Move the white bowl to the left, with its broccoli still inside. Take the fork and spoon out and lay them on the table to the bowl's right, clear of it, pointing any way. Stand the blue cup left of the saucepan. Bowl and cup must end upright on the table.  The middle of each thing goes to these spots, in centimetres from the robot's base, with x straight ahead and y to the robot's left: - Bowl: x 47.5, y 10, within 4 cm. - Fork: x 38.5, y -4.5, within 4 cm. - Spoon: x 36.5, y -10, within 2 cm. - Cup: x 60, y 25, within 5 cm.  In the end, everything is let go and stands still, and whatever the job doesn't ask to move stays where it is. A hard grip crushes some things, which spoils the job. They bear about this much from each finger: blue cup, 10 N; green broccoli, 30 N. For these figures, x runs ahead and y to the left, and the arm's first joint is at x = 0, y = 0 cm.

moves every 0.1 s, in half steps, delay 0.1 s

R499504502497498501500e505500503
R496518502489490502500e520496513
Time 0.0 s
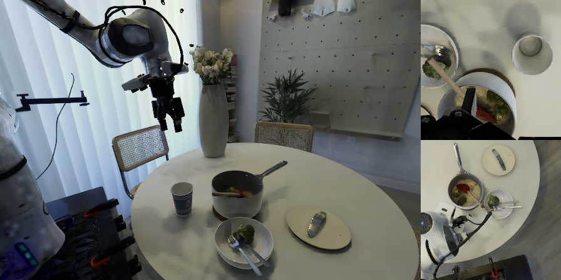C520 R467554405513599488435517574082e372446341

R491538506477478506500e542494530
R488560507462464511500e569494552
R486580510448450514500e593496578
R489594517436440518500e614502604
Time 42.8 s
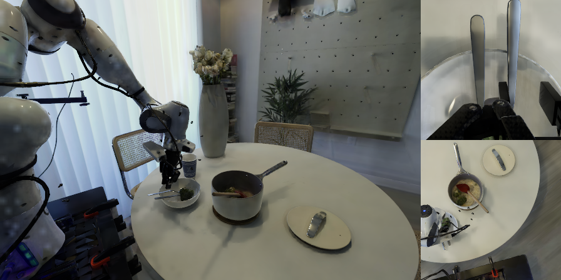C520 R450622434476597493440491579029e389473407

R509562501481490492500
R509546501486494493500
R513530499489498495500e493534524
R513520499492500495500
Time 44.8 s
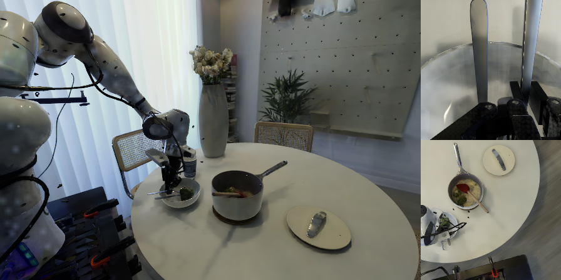C520 R452630434480597485437499578009e388480413

R487414491515500481491
R476402489518502483491
R470410487518502488491
R468424484517502492491e493408409
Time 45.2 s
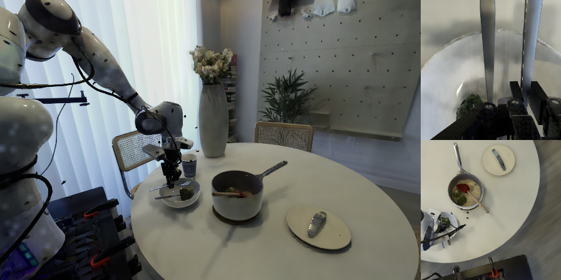C520 R454621435492599489436504577009e383474409

R472448481514502497491e505430427
R476464482509500501491
R481476485508500503491
R484480487
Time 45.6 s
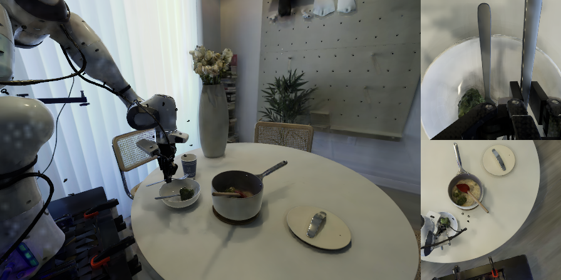C520 R452615434495600493437502577009e381467403

R486484488
R488486490
R487486491
R489488495
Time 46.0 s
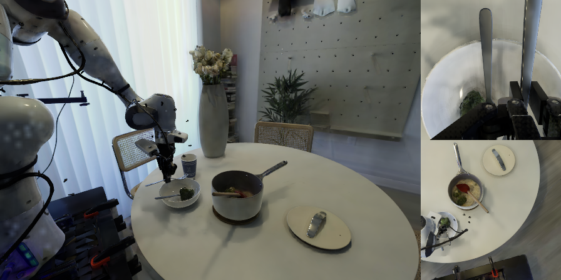C520 R451615433495600494437501578009e382466401

R494490498
R497494501
hold
R504502501
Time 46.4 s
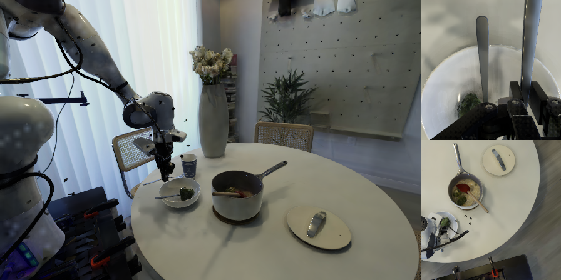C520 R450613433494600496437499578009e382463398

R504504501
R504504501
R504504501
R506504499
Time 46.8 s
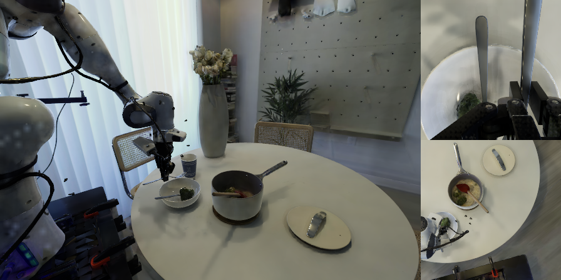C520 R450613433494600496437499577009e382463398

R506504499
R506504499
R504504501
R504504501
R503502502
R502502504
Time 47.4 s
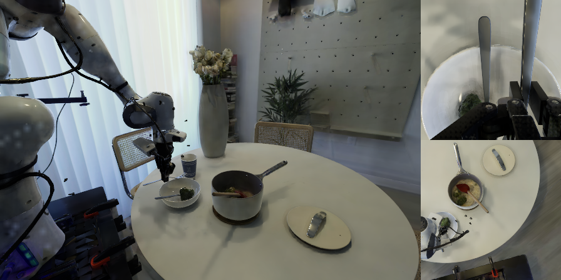C520 R450613432494600496436500577009e382463398

R501500506
R499500504
hold
hold
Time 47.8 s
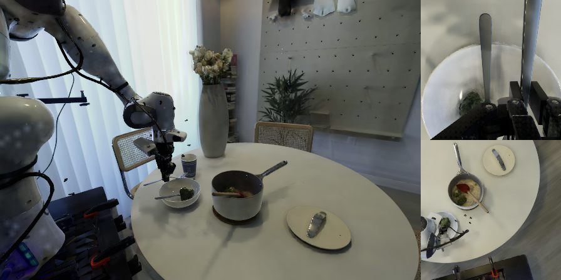C520 R451613433495600495436500577009e382464399

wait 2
R505502484501504498491
R512504467502508497491
R522508441505514492491
R531510417507516490491
R529508412508516491491
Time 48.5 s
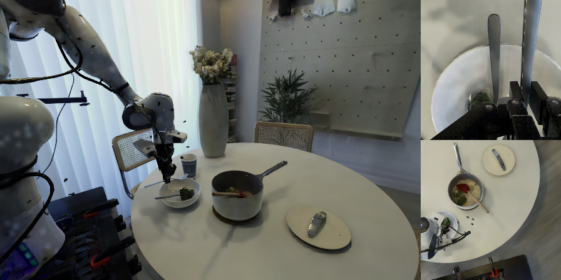C520 R453614429497600496439501579009e382464399

R529510409510516492491
R527510412513516492491
R524512413513516492491
R513506437512512493491
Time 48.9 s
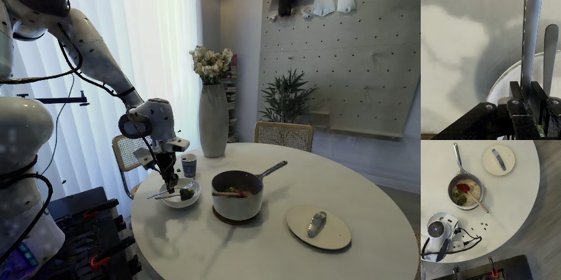C520 R459617415503600498446503584009e386464399

R512516441511510495491e561486473
R513526444511508495491e570496481
R518536436511508495491
R516526446508506496491
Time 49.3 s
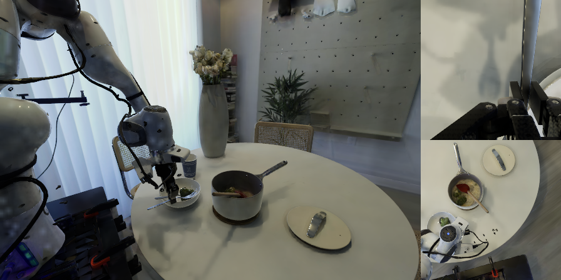C520 R462621406507600502451502587009e393465398

R520534451505506496491
R521542461503504495491
R520548465503502495491
R519546467
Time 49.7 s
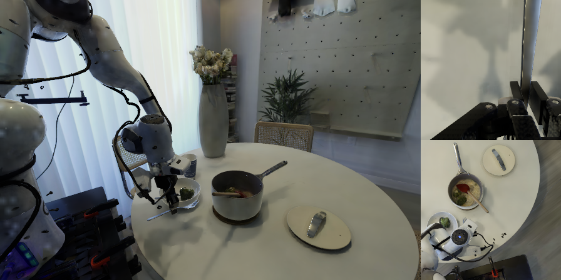C520 R464625398508600505454499589009e401467399

R515546477
R512542489
R509538497501502498491
R507534497
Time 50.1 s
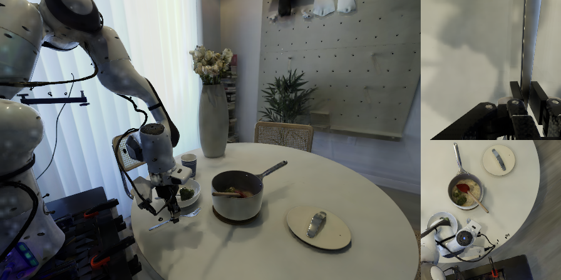C520 R465631394509599505454500589009e404472403

R506528499
R504524498
R504522501
R504522501
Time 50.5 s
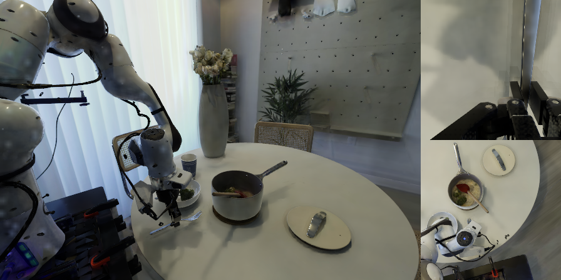C520 R466635394510599504454501589009e405476407

R503522499
R503518499502500501523
R503512499502500501523
R503508499502500501522
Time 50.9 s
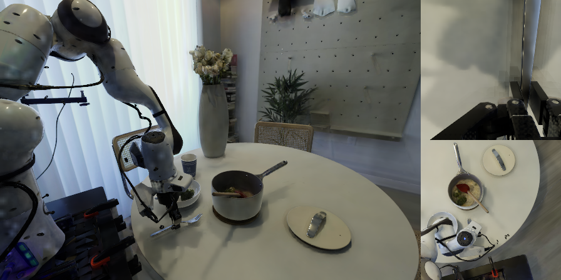C520 R466637394510599504454501589014e405478408

R502504501502502501514
R500504500503502502505
hold
hold
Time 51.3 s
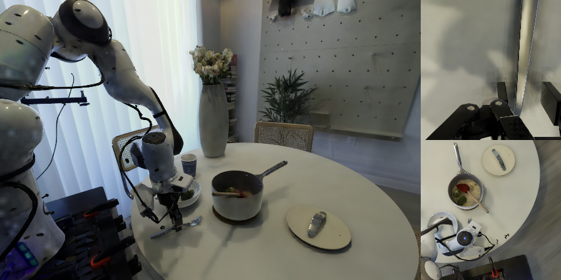C520 R466638394510599504454501589032e406479409

hold
hold
R498498503
R497496505
